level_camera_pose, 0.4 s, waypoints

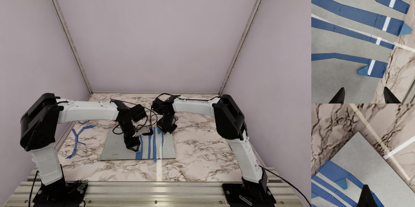R 66 611 454, -5 100 4, 76 6 -65, 0. L -98 586 355, 19 98 -11, 31 -16 -94, 56. Camera 647, 1 64 77, 100 -2 0
R517653364495600504576506435000 L476646339519598489531484406056

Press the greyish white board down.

R517653363495600504575506435001 L477650336521597485529479407057
